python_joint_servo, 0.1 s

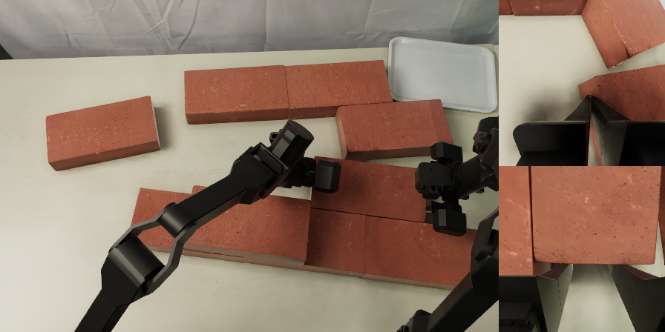R joints -28 111 72 -55 -15 -107, 307 -416 36, 6 26 -96, 98 -20 0, 45. L joints -49 140 108 -17 7 -32, 390 -179 36, 33 -57 -75, -42 -80 43, 1. Camera -13 -17 975, 41 -3 -91, -7 -100 0
right.servo_j([-0.489, 1.941, 1.252, -0.958, -0.263, -1.870])
right.gripper.move(0.045)
left.servo_j([-0.851, 2.451, 1.890, -0.301, 0.126, -0.555])
left.gripper.move(0.001)

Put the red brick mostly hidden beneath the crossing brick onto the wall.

right.servo_j([-0.491, 1.938, 1.281, -0.993, -0.276, -1.878])
left.servo_j([-0.858, 2.461, 1.939, -0.338, 0.124, -0.561])
left.gripper.move(0.003)
